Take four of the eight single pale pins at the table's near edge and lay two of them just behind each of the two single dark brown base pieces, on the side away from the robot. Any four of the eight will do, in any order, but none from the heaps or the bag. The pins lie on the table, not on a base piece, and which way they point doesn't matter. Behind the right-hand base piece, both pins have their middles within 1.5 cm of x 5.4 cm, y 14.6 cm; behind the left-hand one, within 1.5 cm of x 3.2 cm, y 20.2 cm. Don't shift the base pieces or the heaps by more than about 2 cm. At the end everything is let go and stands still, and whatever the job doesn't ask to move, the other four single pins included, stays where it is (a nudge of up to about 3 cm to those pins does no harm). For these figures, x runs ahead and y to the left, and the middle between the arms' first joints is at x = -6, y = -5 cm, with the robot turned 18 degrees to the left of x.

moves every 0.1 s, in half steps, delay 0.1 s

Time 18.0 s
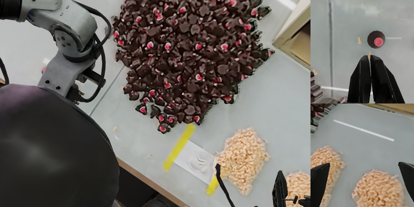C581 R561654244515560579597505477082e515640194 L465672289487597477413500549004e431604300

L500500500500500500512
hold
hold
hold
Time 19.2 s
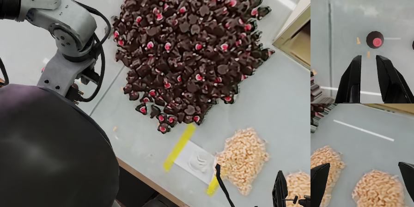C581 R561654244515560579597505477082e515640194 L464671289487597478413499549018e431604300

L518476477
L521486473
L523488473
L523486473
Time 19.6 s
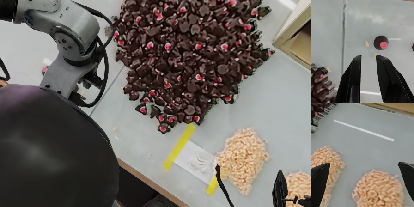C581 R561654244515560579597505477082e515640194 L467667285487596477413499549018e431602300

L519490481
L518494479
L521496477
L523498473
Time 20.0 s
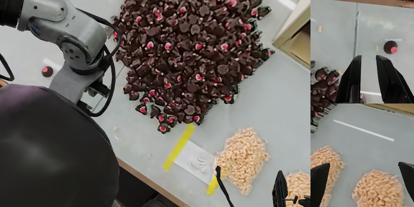C581 R561654244515560579597505477082e515640194 L469665281487596477413499549018e433602301

L523498473
L523498473
L522496474
L521498477
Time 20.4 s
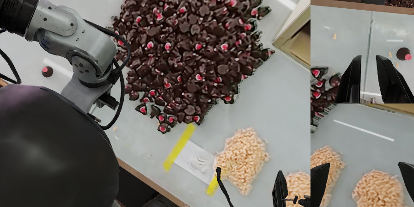C581 R561654244515560579597505477082e515640194 L473666277487596477413500549018e437604301

L520500480
L519502481
L515502483
L514502484
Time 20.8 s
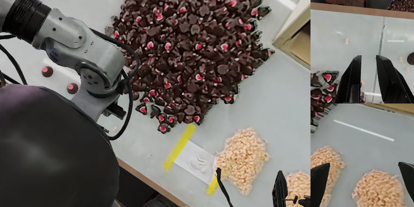C581 R561654244515560579597505477082e515640194 L476666273487596477413500549018e441606302

L513502487
L512502485
L510502489
L510500489
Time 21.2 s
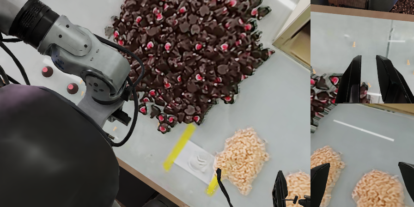C581 R561654244515560579597505477082e515640194 L478666271487597477413500548018e444607302

L508500490
L506500491
L506502494
L506502494
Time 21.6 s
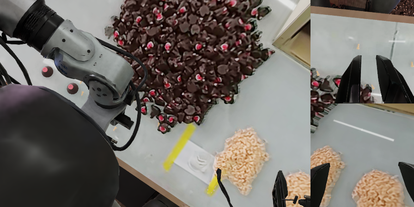C581 R561654244515560579597505477082e515640194 L478667269487597477412499548018e445607302

L506502491e514494500
L507504493e514494500
L505504492
L504504491
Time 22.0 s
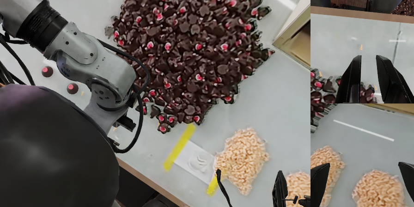C581 R561654244515560579597505477082e515640194 L479667268487597478413499548018e447607302

L505504492
L505504492
L505504492
L507504493
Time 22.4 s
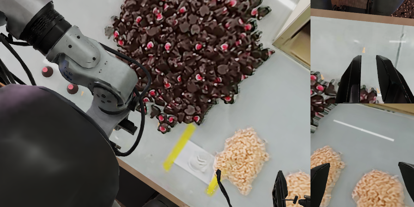C581 R561654244515560579597505477082e515640194 L480668267487597478413499548018e448608302

L507504493
L506504494
L503502498
hold
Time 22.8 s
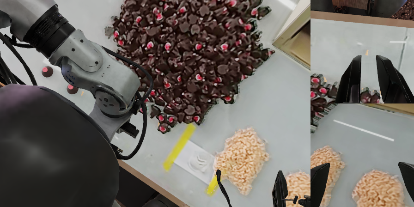C581 R561654244515560579597505477082e515640194 L481668266487596477413499549018e450608302

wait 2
L501508502
L501516502
L499520503
L501514502
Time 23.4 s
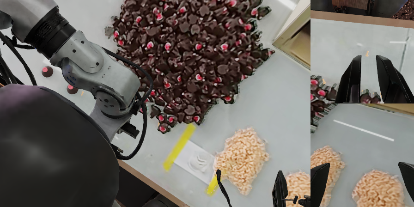C581 R561654244515560579597505477082e515640194 L480669266487596477413499548018e450609302

L501512502
L503514501
L500512500
L501508502
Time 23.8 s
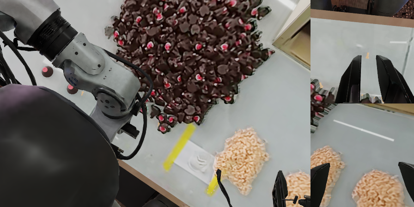C581 R561654244515560579597505477082e515640194 L480672266487596477413499548018e450610301

L500506500
L501504502500500500495
hold
hold
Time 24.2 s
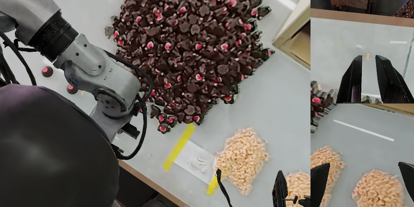C581 R561654244515560579597505477082e515640194 L480673266487596477413499548015e450611301

hold
hold
hold
L500500500500500500486
L500500500500500500486
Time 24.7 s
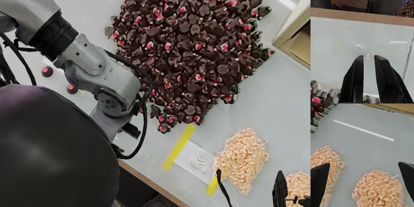C581 R561654244515560579597505477082e515640194 L481673266487596477413499548008e450611301

hold
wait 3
L499494498
L500488500
L502474499
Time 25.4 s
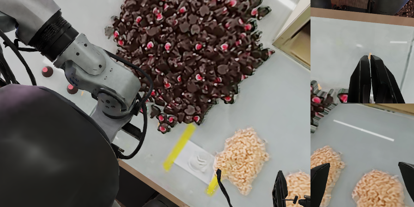C581 R561654244515560579597505477082e515640194 L480673266487596477413499549003e450610301

L503464501
L502472499
L501484497
L502492499
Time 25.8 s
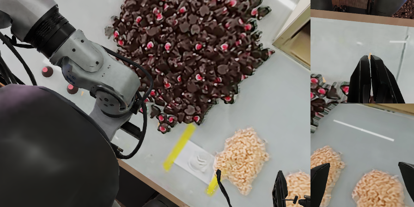C581 R561654244515560579597505477082e515640194 L480669266487597477413499549003e450608302

L503494501
L503496501
L503496501
hold
hold
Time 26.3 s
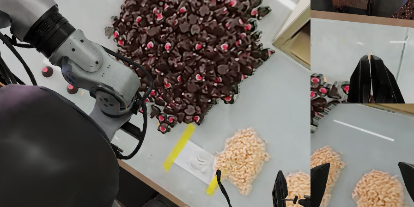C581 R561654244515560579597505477082e515640194 L481668266487597477413500549003e449608302

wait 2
L494496509
L488490519
L484488524
L488490515
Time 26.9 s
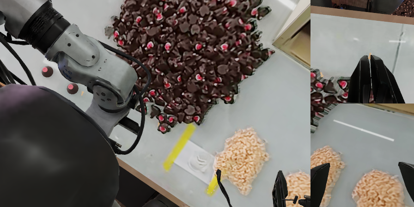C581 R561654244515560579597505477082e515640194 L480667269487597478412499547003e447607302

L487494517
L488496522
L485498528
L485498528
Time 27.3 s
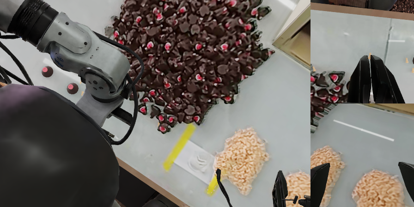C581 R561654244515560579597505477082e515640194 L477665272487597477412500548003e443605302

L483498530
L483500530
L483500530
L481502531
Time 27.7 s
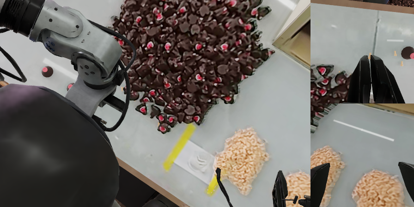C581 R561654244515560579597505477082e515640194 L474665277487596477412500548003e439603302

L481502531
L481504531
L482504528
L482506528
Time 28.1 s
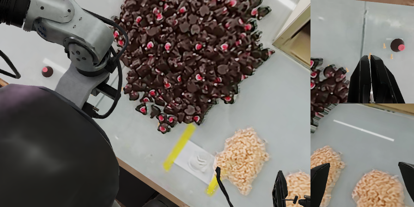C581 R561654244515560579597505477082e515640194 L471664282487597477413500549003e435601301

L483510525
L483510525
L482512521
L484510520
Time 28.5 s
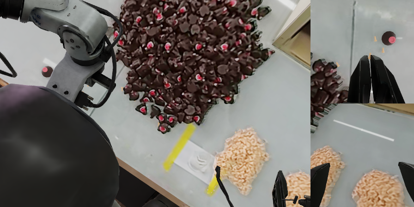C581 R561654244515560579597505477082e515640194 L469665286488597478413500549003e434601301

L485510517
L485508517
L486508511
L489512509
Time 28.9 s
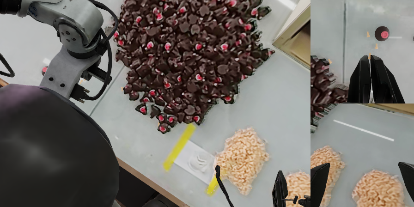C581 R561654244515560579597505477082e515640194 L468666289488597478413500549003e433601300

L490514506
L492516505
L493514504
L493514504
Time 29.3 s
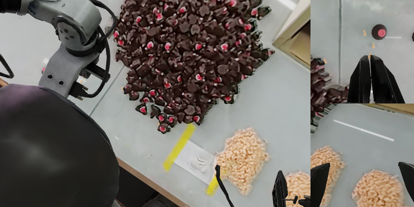C581 R561654244515560579597505477082e515640194 L467667290488597478413500549003e432601300

L493514504
L492514503
L492514503
L492512503
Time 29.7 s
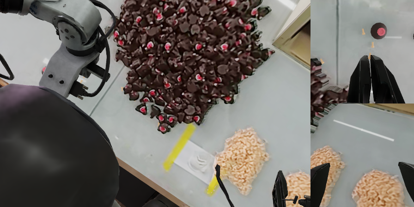C581 R561654244515560579597505477082e515640194 L467669291488597478413500549003e433602300

L493512504
L492510503
L492512503
L493512500
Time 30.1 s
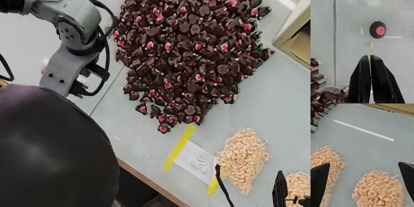C581 R561654244515560579597505477082e515640194 L467670291488597478413500549003e433603301

L494514502
L494514502
L494514502
L493510500
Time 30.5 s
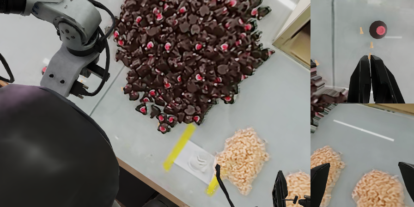C581 R561654244515560579597505477082e515640194 L467671291488597478413500549003e433603301

L493506500
L494506502
L494506502
L493506500499500503517
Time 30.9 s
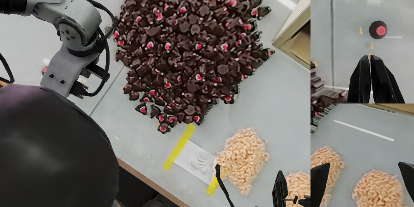C581 R561654244515560579597505477082e515640194 L466672291488597478413500549003e433604301

L494504499499500503517
L497502499498500501512
hold
hold
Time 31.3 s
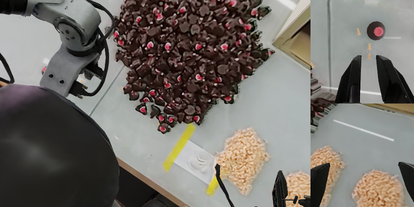C581 R561654244515560579597505477082e515640194 L466672291487596477413500549018e433604301

hold
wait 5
L500482488500496500500
L498462478500494500500
L499466477502494499494
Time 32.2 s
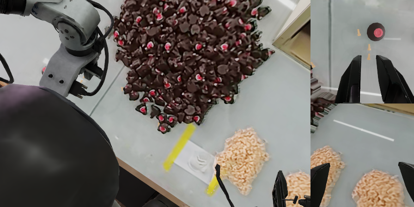C581 R561654244515560579597505477082e515640194 L465671291487596476412500547018e433603300

L504484481502498499494
L504496488
L502498492
L502498492
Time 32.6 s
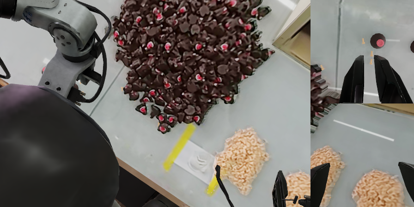C581 R561654244515560579597505477082e515640194 L465668287487596476411499546013e431601300

L500498493502498499500
L500498493
L500500493
L500500493
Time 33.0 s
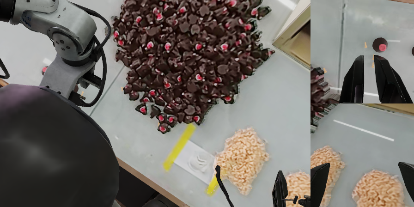C581 R561654244515560579597505477082e515640194 L465668286488596476411500545013e430601300

L500500496
L498500494
L498500494502498499500
L498500494
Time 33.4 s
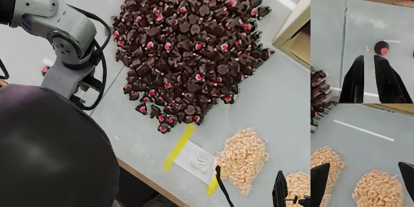C581 R561654244515560579597505477082e515640194 L465668284488596476411500545013e430602300

L500500496
hold
hold
hold
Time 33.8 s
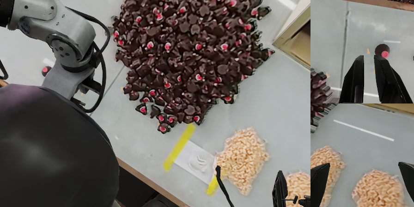C581 R561654244515560579597505477082e515640194 L465668283488596476410500544013e430602300

hold
L499508498
L499516498
L501520497
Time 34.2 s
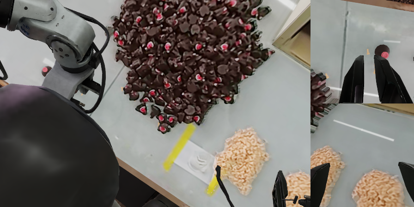C581 R561654244515560579597505477082e515640194 L465669283488597477410500544013e430602300

L500518500
L499518503
L499514503
L500510500
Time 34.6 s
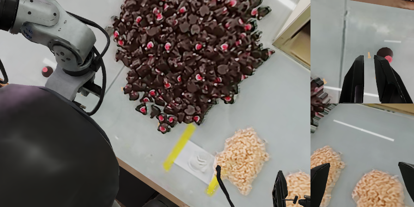C581 R561654244515560579597505477082e515640194 L465672283488597477410500544013e431603300

L499506503
hold
hold
hold
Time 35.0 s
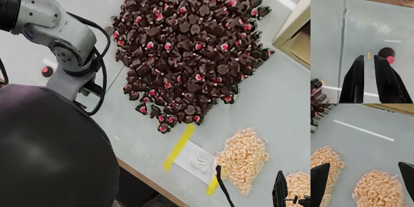C581 R561654244515560579597505477082e515640194 L465673283489597477410500544013e431604300

hold
L499500498498500501487
L499500498498500501487
hold
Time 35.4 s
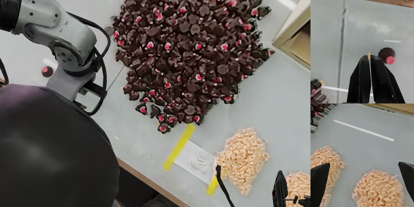C581 R561654244515560579597505477082e515640194 L465673283488597477410500544003e431604300

hold
hold
L500492500
L500486500
L501472502
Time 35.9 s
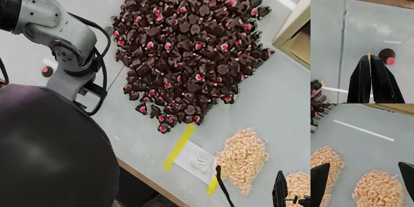C581 R561654244515560579597505477082e515640194 L465672283488596476410500544003e431604300

L502460499
L504468500
L505482497
L503494498
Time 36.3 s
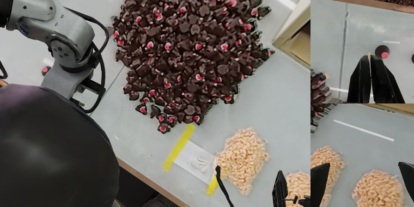C581 R561654244515560579597505477082e515640194 L465668283487596476410499544003e430601299

L504494500
L504496502
L504496502
L504496502
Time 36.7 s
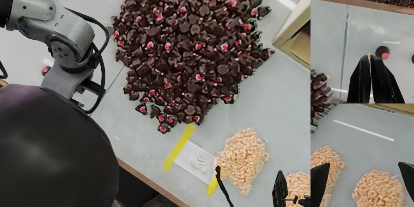C581 R561654244515560579597505477082e515640194 L465667283488596476410499544003e430601299

hold
hold
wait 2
L491498508
L485494517500502500498
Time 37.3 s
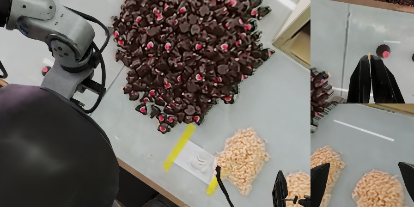C581 R561654244515560579597505477082e515640194 L465667283488596476410500544003e429601299

L480492524
L486494519
L484498520
L482498521502502499498
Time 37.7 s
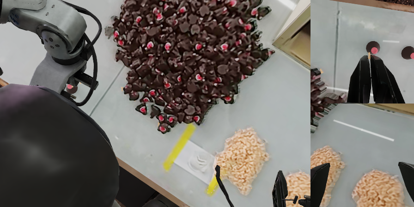C581 R561654244515560579597505477082e515640194 L462665286488596476411500545003e427599298

L478498528
L478498528
L479500527501502502498
L480504524
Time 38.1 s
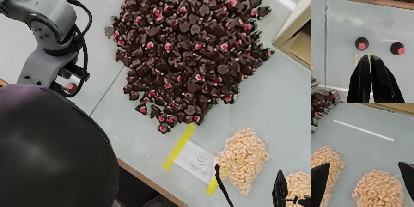C581 R561654244515560579597505477082e515640194 L458665289488596476411500546003e425598297

L482508523
L481510522501502502498
L481510519
L482508516
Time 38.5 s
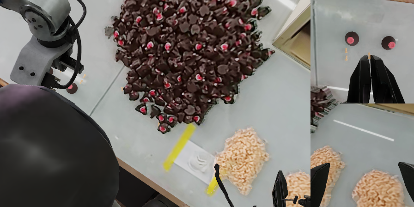C581 R561654244515560579597505477082e515640194 L456666293488596477412500547003e424598297

L482508513
L482508513
L488508510
L491510508
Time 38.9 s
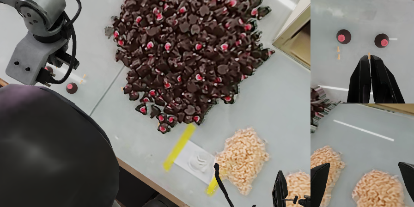C581 R561654244515560579597505477082e515640194 L454666295487596477412500548003e424598297

L492512505500500500498
L492514505
L492514505
L494512506
